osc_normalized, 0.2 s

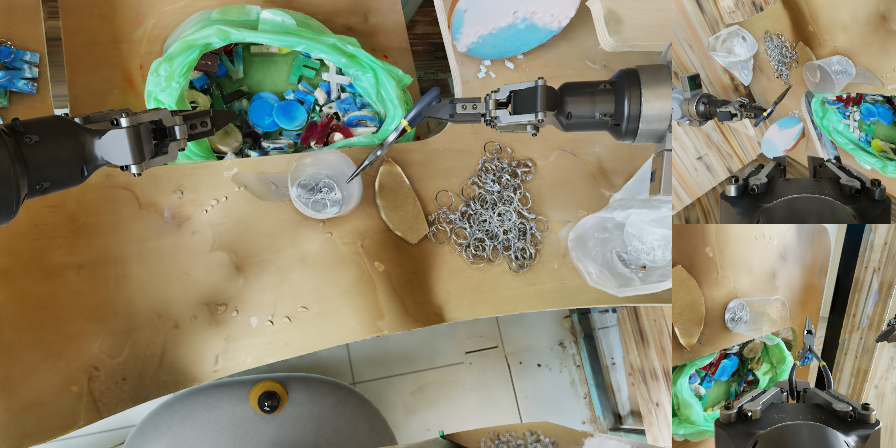R 412 -91 163, 15 87 -46, -17 49 86, 7. L 371 135 235, 39 -81 -43, 32 56 -76, 23. Camera 158 188 720, 23 -28 -93, -10 -96 26

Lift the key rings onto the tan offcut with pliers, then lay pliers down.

[0.001, 0.025, 0.008, -0.019, -0.080, 0.082, 1.00, 0.005, -0.032, -0.005, 0.026, -0.045, -0.085, 0.57]
